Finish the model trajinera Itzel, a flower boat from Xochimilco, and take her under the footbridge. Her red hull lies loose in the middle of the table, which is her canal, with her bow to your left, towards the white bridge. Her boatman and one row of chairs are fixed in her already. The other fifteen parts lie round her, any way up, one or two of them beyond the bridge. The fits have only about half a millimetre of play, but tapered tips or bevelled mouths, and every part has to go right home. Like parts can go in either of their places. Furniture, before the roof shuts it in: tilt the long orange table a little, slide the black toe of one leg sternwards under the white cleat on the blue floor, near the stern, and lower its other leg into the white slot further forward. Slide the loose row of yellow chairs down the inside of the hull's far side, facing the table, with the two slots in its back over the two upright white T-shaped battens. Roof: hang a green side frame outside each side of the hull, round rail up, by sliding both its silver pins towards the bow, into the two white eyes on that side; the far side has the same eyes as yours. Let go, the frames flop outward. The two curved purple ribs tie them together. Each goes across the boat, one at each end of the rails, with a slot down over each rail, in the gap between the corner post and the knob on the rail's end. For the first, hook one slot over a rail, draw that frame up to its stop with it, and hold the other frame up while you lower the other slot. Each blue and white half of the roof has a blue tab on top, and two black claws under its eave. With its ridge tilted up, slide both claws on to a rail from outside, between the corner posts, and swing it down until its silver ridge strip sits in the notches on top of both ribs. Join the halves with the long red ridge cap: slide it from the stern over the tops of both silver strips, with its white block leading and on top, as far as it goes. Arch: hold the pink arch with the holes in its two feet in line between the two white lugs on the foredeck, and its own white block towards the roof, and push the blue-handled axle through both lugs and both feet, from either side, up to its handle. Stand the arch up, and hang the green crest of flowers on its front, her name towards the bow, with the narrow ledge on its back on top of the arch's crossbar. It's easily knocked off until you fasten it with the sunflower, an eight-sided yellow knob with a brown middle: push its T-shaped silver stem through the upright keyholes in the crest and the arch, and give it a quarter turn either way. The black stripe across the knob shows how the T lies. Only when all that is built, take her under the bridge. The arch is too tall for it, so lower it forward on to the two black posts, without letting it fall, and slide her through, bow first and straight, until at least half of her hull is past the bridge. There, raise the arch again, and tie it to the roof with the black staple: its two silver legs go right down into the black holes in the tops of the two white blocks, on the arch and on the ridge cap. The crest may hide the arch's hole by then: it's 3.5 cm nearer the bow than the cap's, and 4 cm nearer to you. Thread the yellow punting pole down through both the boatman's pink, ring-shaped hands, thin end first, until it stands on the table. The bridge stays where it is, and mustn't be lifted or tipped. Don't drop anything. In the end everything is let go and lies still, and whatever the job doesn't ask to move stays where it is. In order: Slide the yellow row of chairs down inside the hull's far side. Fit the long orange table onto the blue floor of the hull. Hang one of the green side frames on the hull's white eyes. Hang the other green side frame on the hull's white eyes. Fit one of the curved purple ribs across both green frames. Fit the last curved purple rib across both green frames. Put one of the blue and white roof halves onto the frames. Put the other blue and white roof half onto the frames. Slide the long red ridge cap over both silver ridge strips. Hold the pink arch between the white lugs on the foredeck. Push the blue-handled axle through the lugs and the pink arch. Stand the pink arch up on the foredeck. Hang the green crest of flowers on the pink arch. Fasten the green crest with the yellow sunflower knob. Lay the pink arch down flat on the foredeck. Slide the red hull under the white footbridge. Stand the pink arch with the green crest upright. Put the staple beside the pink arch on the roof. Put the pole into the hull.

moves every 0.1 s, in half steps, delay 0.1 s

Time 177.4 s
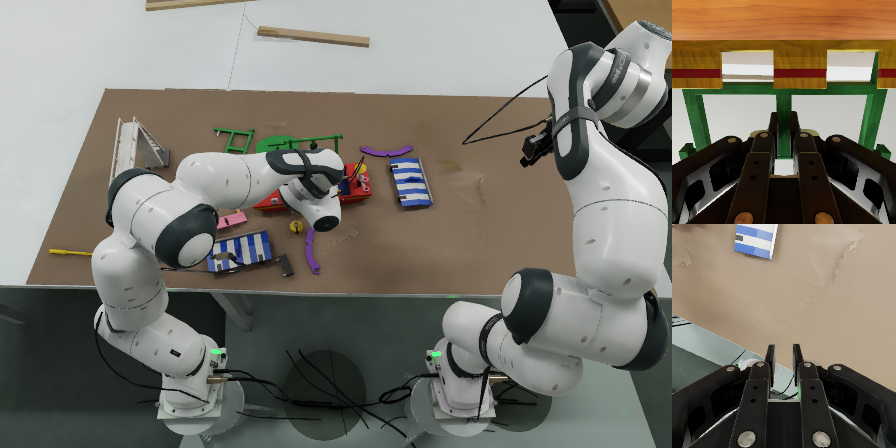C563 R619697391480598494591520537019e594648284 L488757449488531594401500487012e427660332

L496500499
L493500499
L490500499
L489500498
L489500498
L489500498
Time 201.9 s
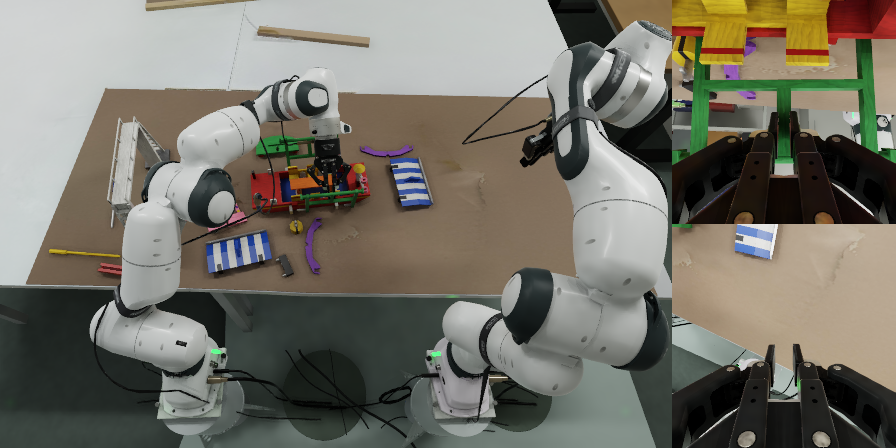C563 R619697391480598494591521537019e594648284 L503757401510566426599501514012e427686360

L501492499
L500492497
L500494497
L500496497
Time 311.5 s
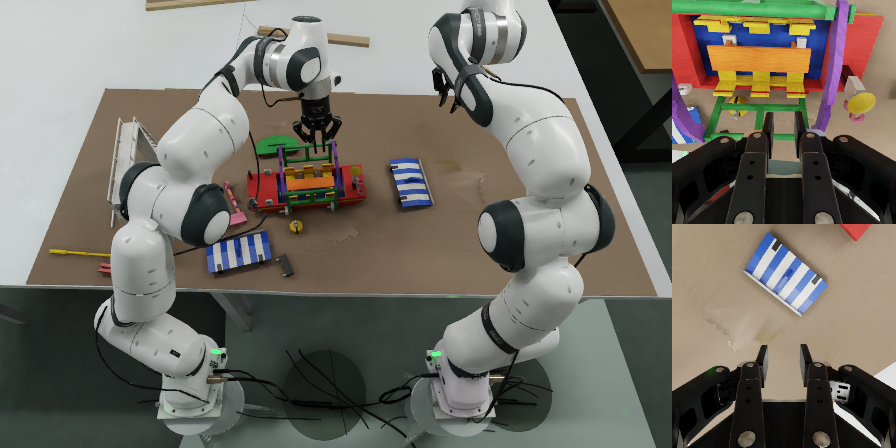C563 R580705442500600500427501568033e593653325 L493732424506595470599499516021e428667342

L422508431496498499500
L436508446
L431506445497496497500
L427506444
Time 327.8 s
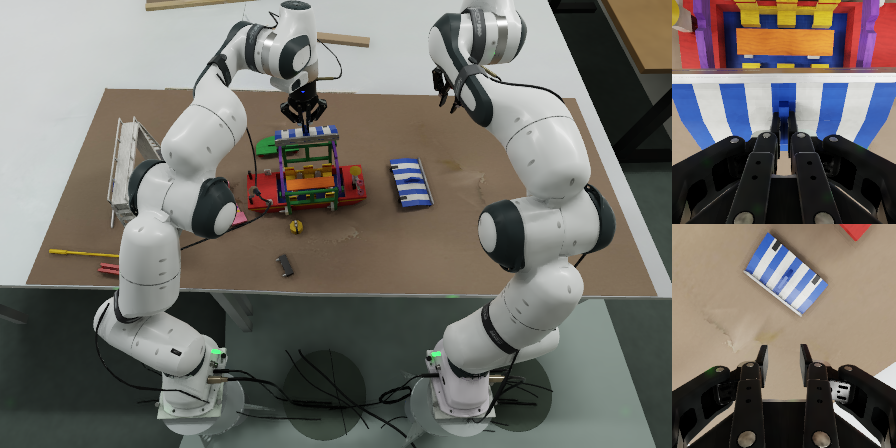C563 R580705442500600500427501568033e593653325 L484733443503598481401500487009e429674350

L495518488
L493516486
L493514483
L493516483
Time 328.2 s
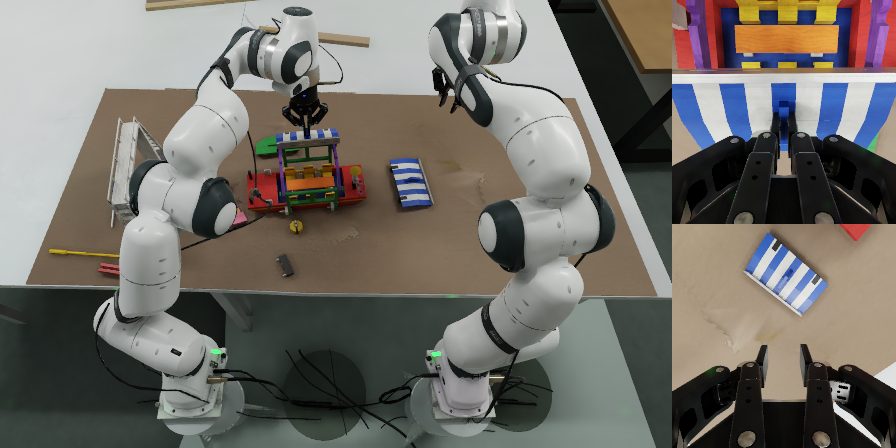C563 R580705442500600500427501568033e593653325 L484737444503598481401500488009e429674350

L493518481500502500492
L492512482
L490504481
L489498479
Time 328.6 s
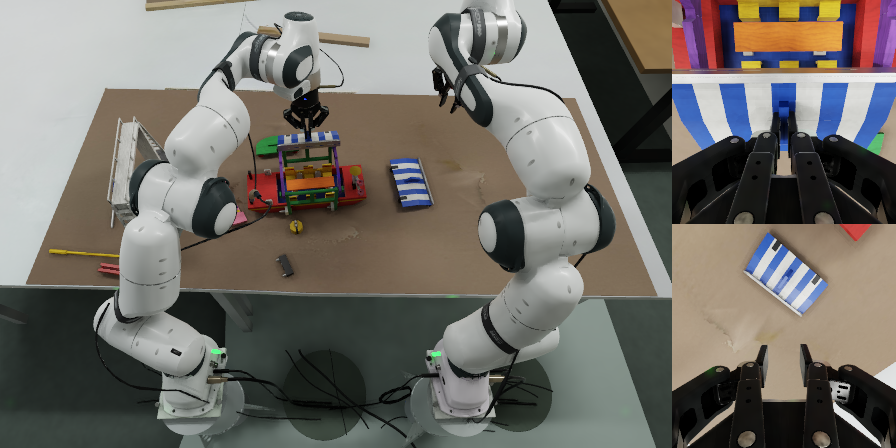C563 R580705442500600500427501568033e593653325 L485740444503598482401501489009e429674350

L489494479
L489494479
L487496481
L490502484
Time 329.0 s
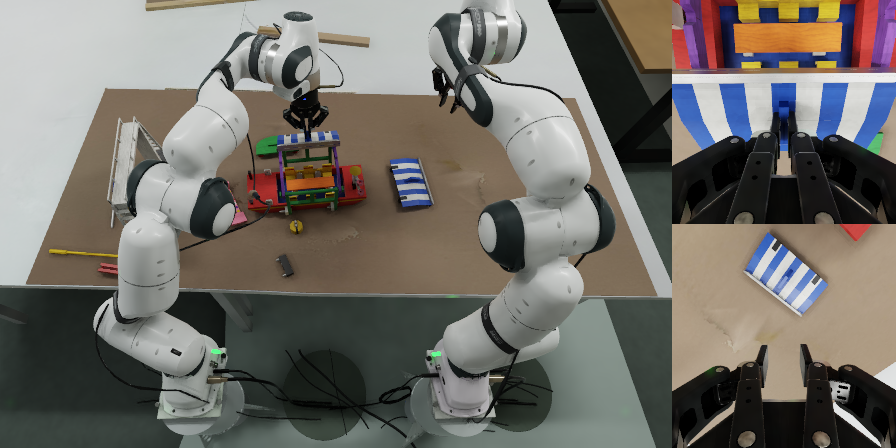C563 R580705442500600500427501568033e593653325 L484738443503598482401501489009e428673349

L494508489
L496510496
L497510500
L500504503
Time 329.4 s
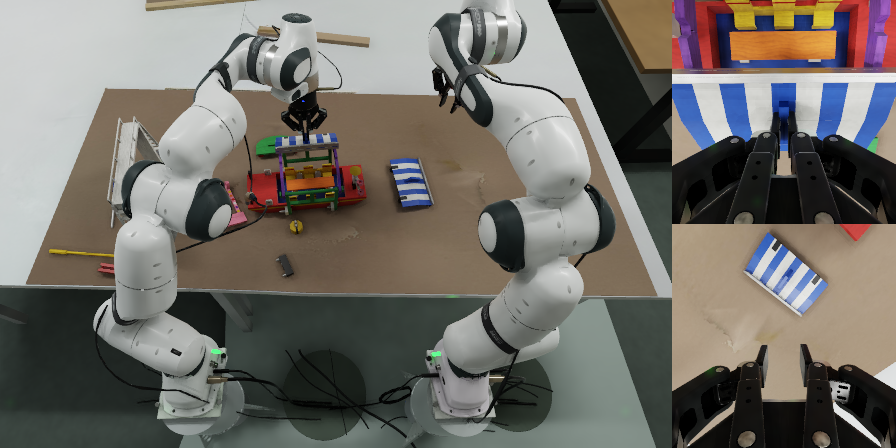C563 R580705442500600500427501568033e593653325 L483739441502598481401500489009e428671347

L502500504
L502498504
L502498504
L502498504
L503498503
L503498503
L503498503
L503498503
L503498503
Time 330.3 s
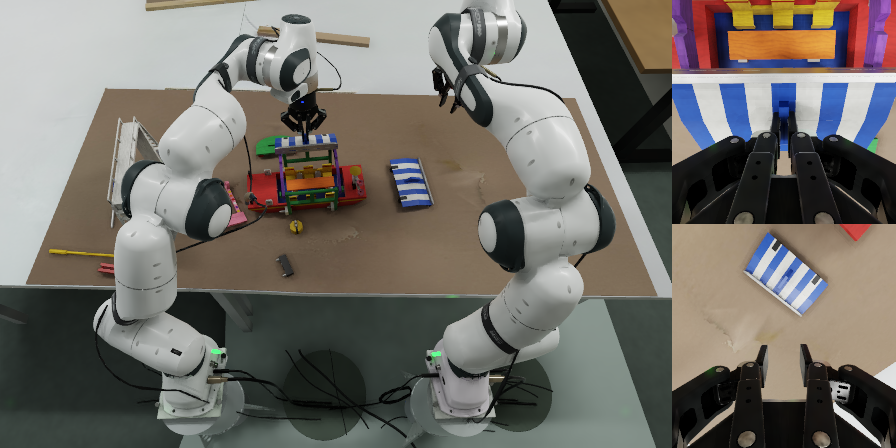C563 R580705442500600500427501568033e593653325 L483739441502598481401500489009e428671347

hold
hold
hold
hold
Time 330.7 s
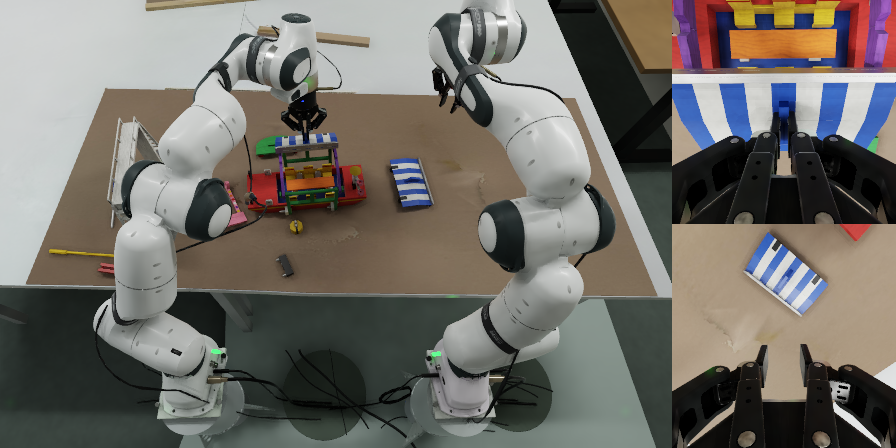C563 R580705442500600500427501568033e593653325 L483739441503598482401501489009e428671347

hold
L501502496
L502502489
L502500483
L500498479501498501492
L499498480
L496498480
L493498483
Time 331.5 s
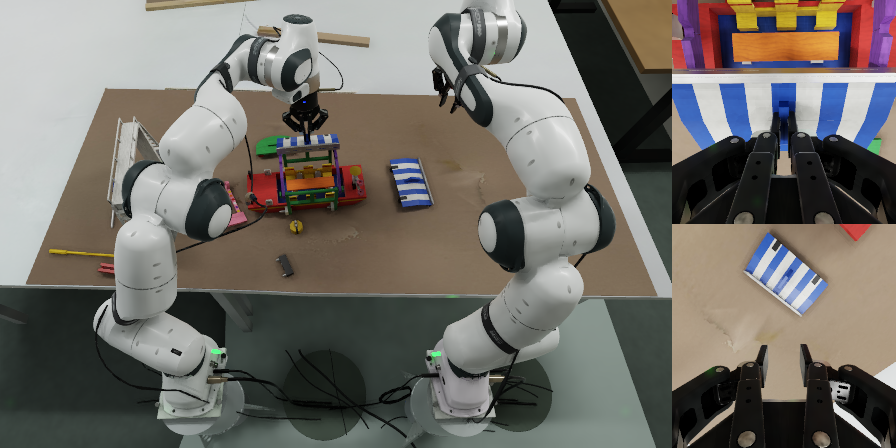C563 R580705442500600500427501568033e593653325 L484739440503598481401501489009e428671347

L495498485
L493498486
L493498486
L493498486
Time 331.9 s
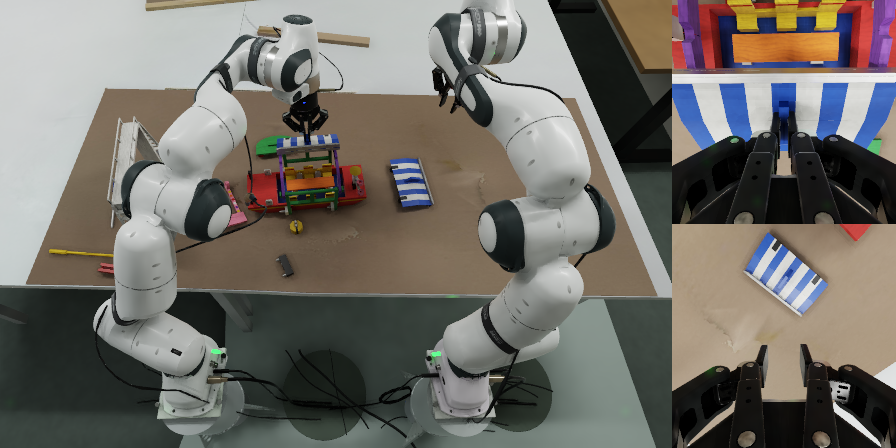C563 R580705442500600500427501568033e593653325 L484739440503598482401501489009e427670346

L495502488
L497506492
L498508496
L500506500
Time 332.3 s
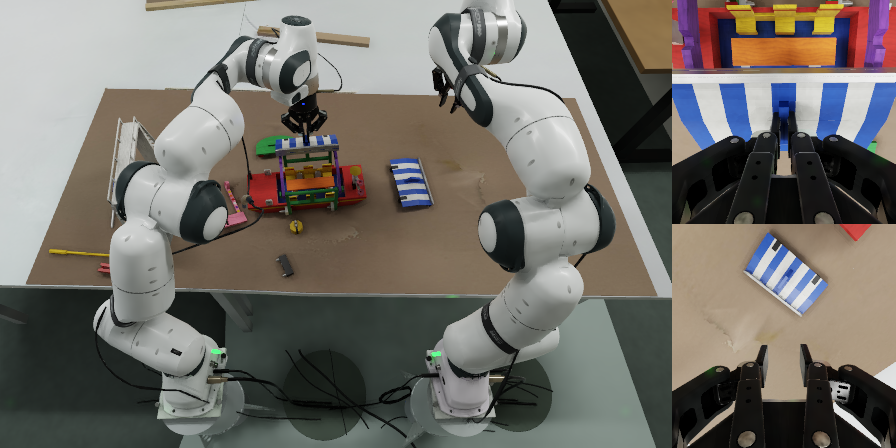C563 R580705442500600500427501568033e593653325 L484738438503598482401501488009e427668344

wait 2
L502498504
L502498504
L502498504
L502498504
L502498504
L502498504
L500498503
L500500503
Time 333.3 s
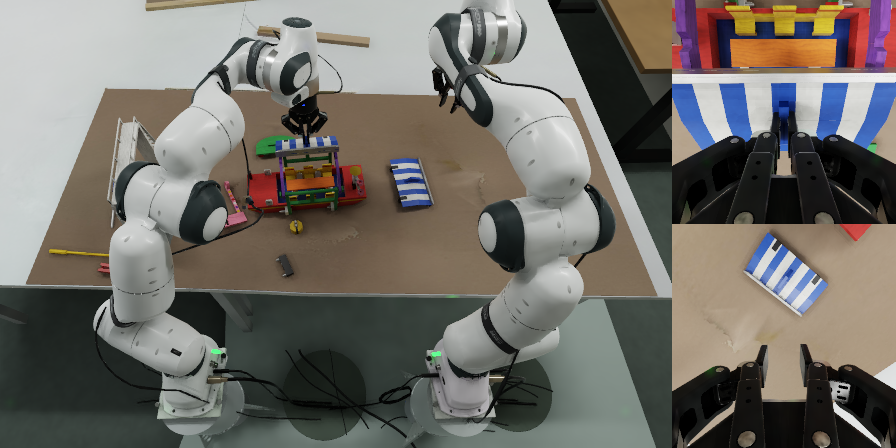C563 R580705442500600500427501568033e593653325 L484739438502598482401500488009e427668344

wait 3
L501502499
L501502496
L501502493
L501502490
L501502487
L499502483
L499502480501500501492
L499502477
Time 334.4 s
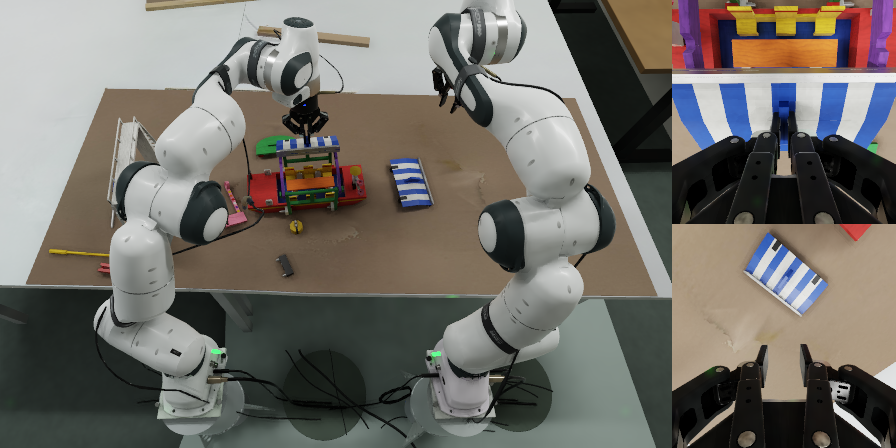C563 R580705442500600500427501568033e593653325 L484738438502598483401500488009e427668344

L496500478
L495498482
L495498482
L495500485
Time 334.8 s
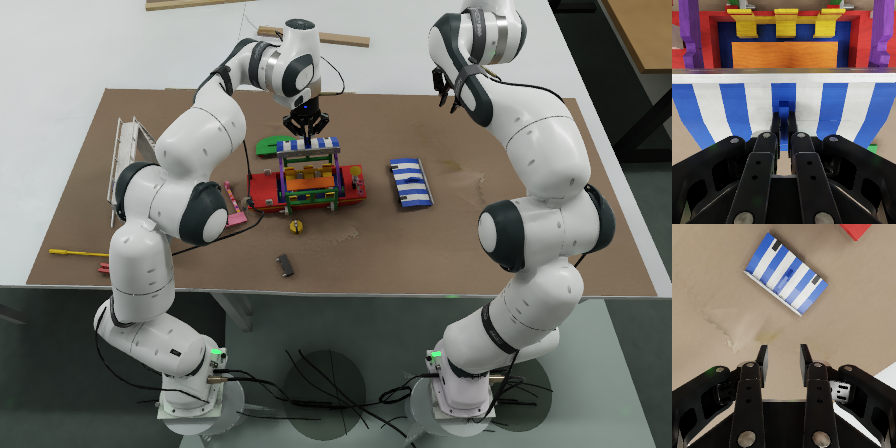C563 R580705442500600500427501568033e593653325 L485739437501599483401499488009e427667343

L495500485
L495500485
L496500486
L496500489
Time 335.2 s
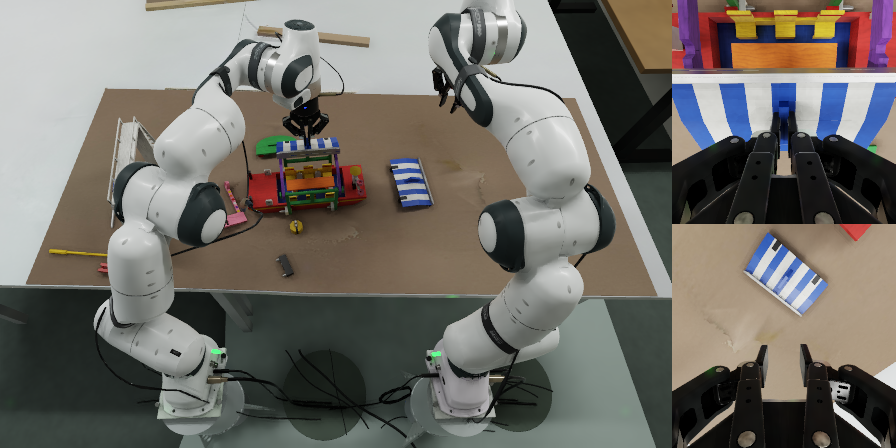C563 R580705442500600500427501568033e593653325 L484739436502599483401500488009e427666342

L498500493
hold
hold
hold
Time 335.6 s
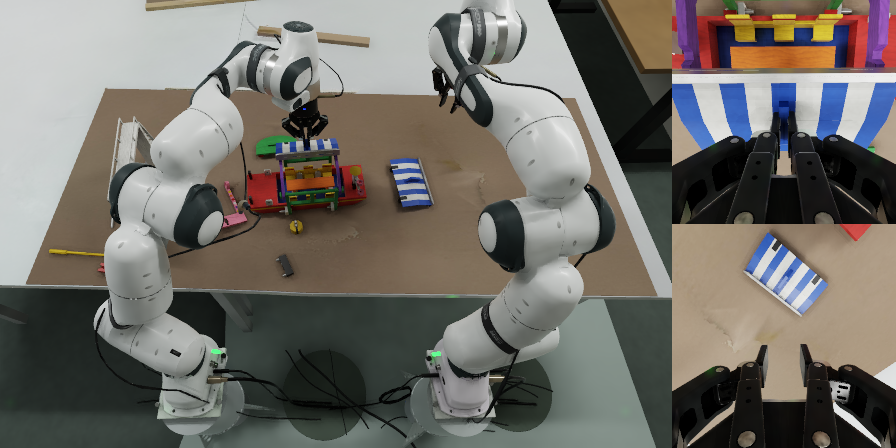C563 R580705442500600500427501568033e593653325 L484738435502599484401500488009e426665341

hold
L500502497500500500492
L500502494
L501502490503500500492
L501502487
L502502486506500500492
L500502484507500501492
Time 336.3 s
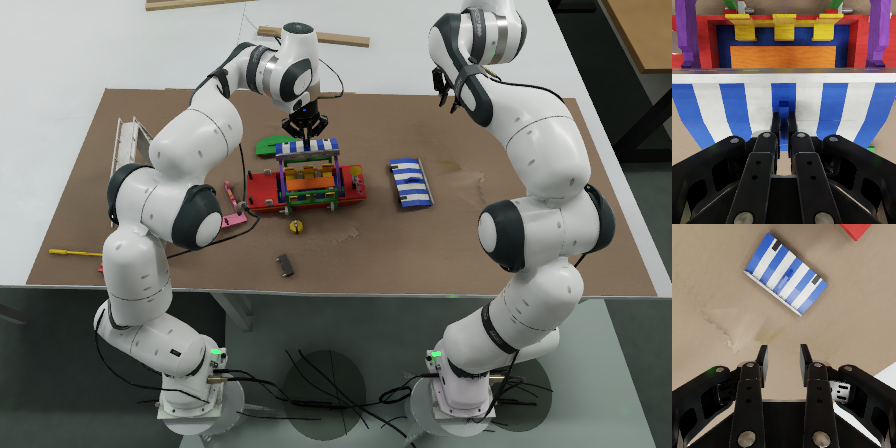C563 R580705442500600500427501568033e593653325 L484738435502599485401500488009e425664339

L500504484510500501492
L502504483510500501492
L502504483510500501492
L502504486510500501492
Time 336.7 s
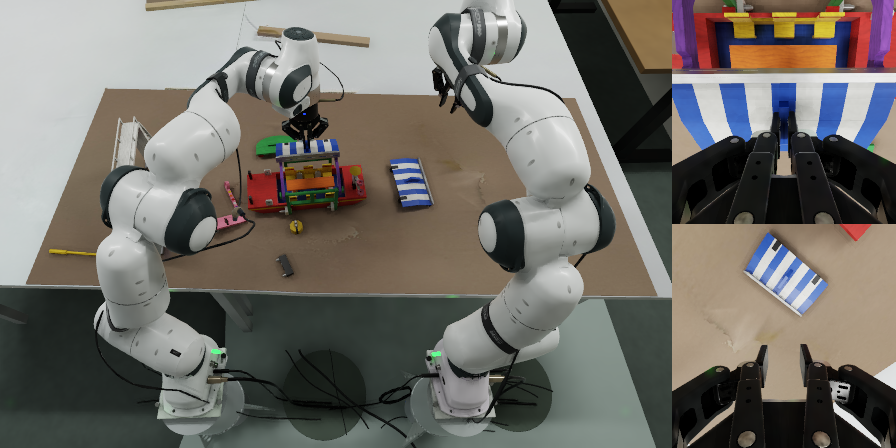C563 R580705442500600500427501568033e593653325 L484739433501599490401500488009e424661336

L502506489511500502492
L502506489511500502492
L502506489513500501492
L502506489513500501492
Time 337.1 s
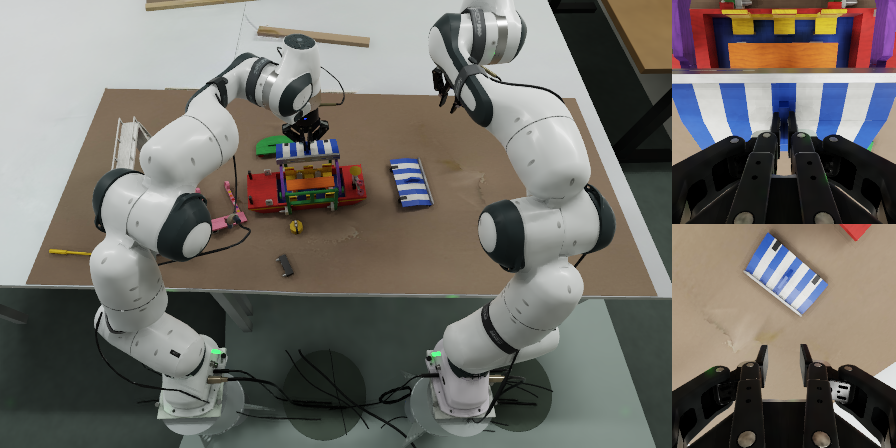C563 R580705442500600500427501568033e593653325 L484739433501600496401500488009e423659333

L501506490510500501492
L499504492
L501504493
L501504493
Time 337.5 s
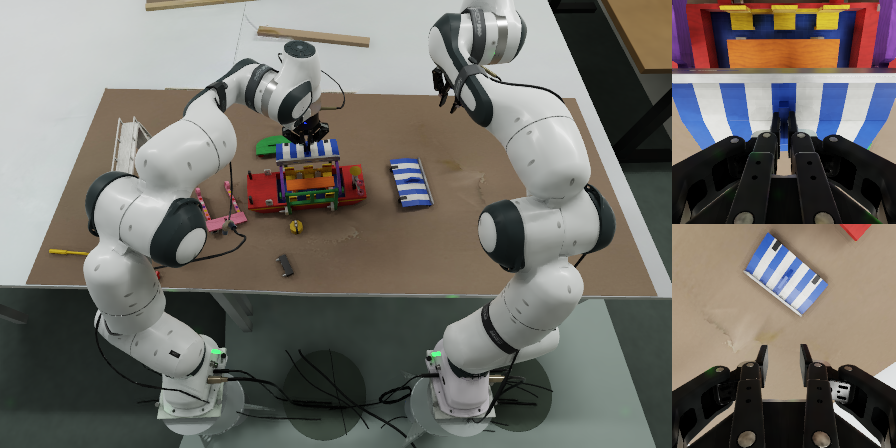C563 R580705442500600500427501568033e593653325 L484739432500600501401501488009e422657329

L500504494
L500504494
L500506494
L500506494
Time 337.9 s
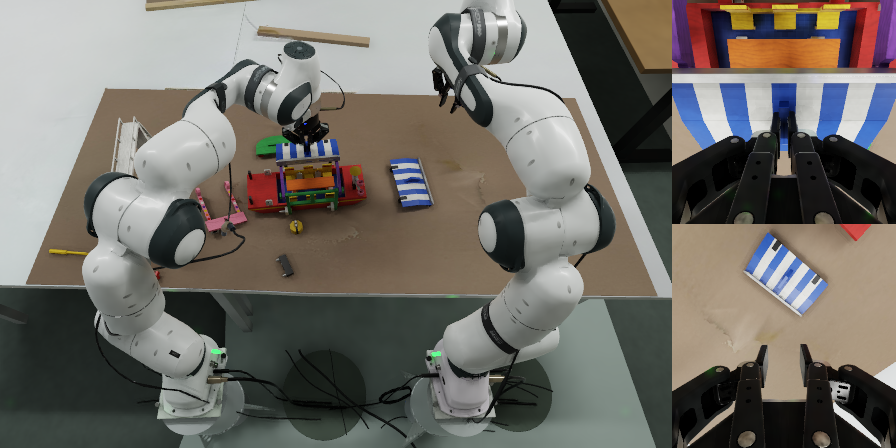C563 R580705442500600500427501568033e593653325 L485739432501600502401501488009e422657329

L500506494
L501506496
L501506496
L500506497
L500506497
L500506497497500500514
L500506497497500500511
L500506497497500500511
